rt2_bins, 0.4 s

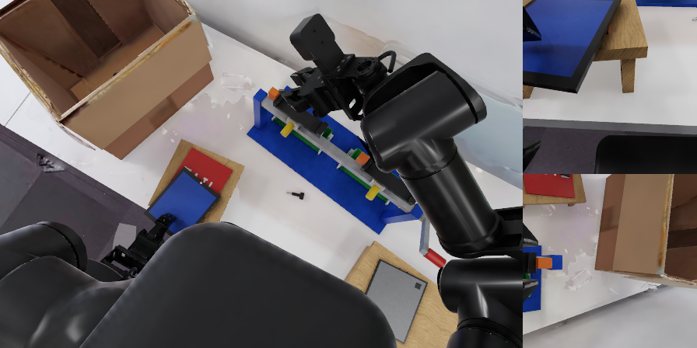R 448 108 357, 11 63 -77, 99 -17 0, 32. L 71 251 71, 61 0 -79, -79 -1 -61, 90. Camera 159 20 966, 17 9 -98, 47 -88 0

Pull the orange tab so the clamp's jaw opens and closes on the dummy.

0 128 128 128 128 128 128 175 131 129 136 129 76 122 77
